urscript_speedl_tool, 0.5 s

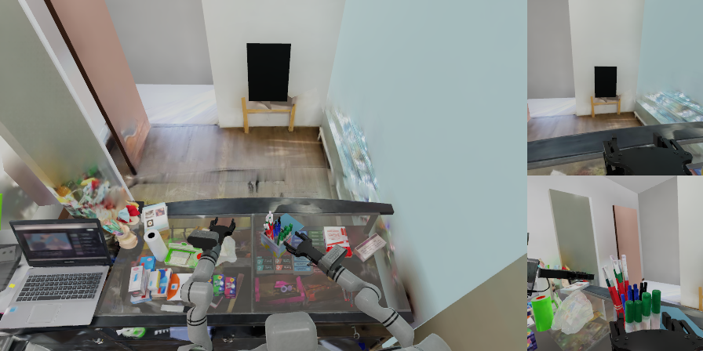R 112 961 552, -70 13 70, 71 8 70, 62. L -156 937 620, 14 29 95, 99 -2 -14, 62. Camera 1091, 0 73 68, 100 0 0

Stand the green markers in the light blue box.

speedl(in_tool([0.026, -0.002, -0.052, 0.00, 0.00, 0.00]), a=5) # right
rq_move(0) # right
speedl(in_tool([0.000, 0.000, 0.000, 0.00, 0.00, 0.00]), a=5) # left
rq_move(0) # left
